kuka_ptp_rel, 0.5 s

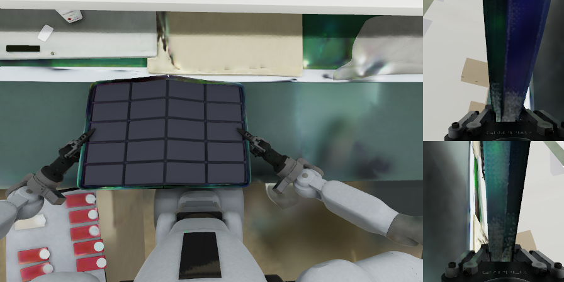R joints -28 15 -74 108 -33 7 46, 343 -135 139, 61 79 -8, 26 -10 96, 23. L joints 51 1 60 -94 31 -22 -65, 344 345 145, 73 -67 -11, -26 -12 -96, 21. Camera 291 0 950, 3 -5 -100, -1 -100 5

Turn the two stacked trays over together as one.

R: PTP_REL {A1 -1.21, A2 7.56, A3 -0.31, A4 -1.31, A5 -5.85, A6 -12.09, A7 -4.06}
R: GRIP(0.0)
L: PTP_REL {A1 1.17, A2 -4.73, A3 0.37, A4 12.52, A5 5.45, A6 3.17, A7 -6.79}
L: GRIP(0.0)
